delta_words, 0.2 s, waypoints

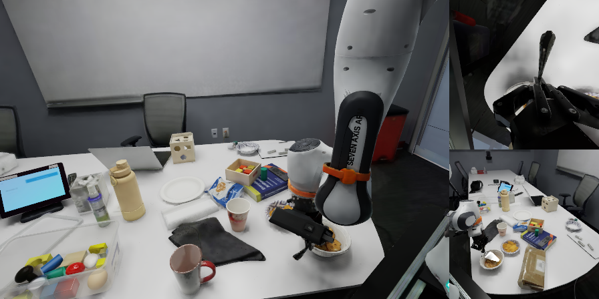R 217 558 478, 13 99 3, -72 8 69, 7. Camera 630, -3 42 91, 100 7 0

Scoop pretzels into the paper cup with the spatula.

R left 2 up 12 near 4 tipaway 11 cw 2 tipright 5 close 6
